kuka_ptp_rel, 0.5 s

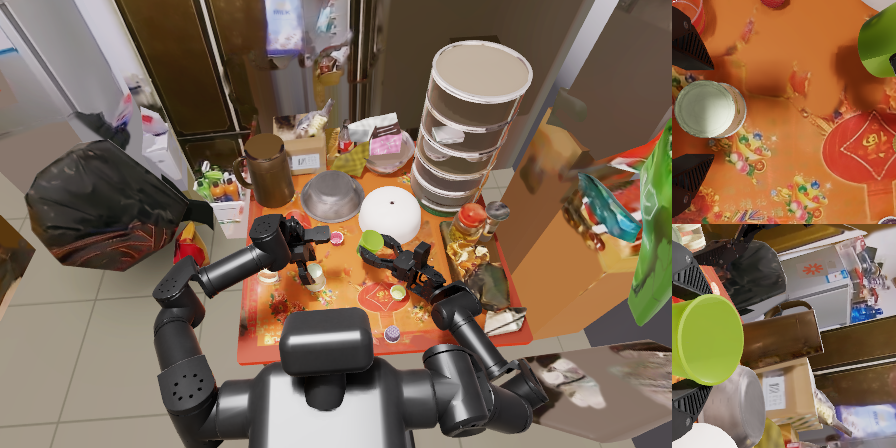R joints 4 -41 12 -107 -48 7 23, 528 -146 146, 70 70 -12, 67 -71 -22, 72. L joints -71 30 -77 -96 1 60 -74, 471 39 83, -1 -23 -97, -100 7 -1, 78. Camera -142 -22 1224, 57 -2 -82, -6 -100 -2

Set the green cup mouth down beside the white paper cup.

R: PTP_REL {A1 6.12, A2 11.37, A3 -5.63, A4 0.37, A5 -11.48, A6 -9.23, A7 14.17}
R: GRIP(70.3)
L: PTP_REL {A1 5.71, A2 5.97, A3 10.83, A4 -14.16, A5 2.92, A6 4.07, A7 7.55}
L: GRIP(79.1)
